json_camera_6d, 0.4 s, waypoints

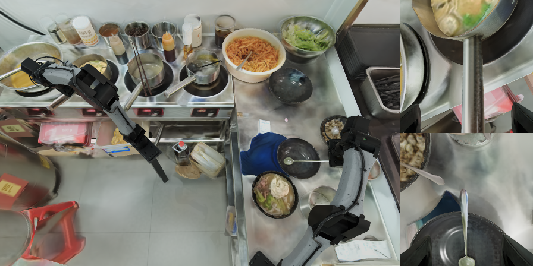R 540 96 831, 33 30 89, -9 95 -29, 59. L -636 -234 992, -25 -15 96, 75 60 29, 78. Camera 965, 0 -44 -90
{"right": {"position": [0.540, 0.096, 0.831], "rotation": [0.939, -0.013, -0.342, -0.092, 0.953, -0.289], "gripper": 0.059}, "left": {"position": [-0.636, -0.234, 0.992], "rotation": [0.612, -0.790, 0.040, 0.750, 0.595, 0.288], "gripper": 0.078}}

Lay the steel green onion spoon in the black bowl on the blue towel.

{"done": true}
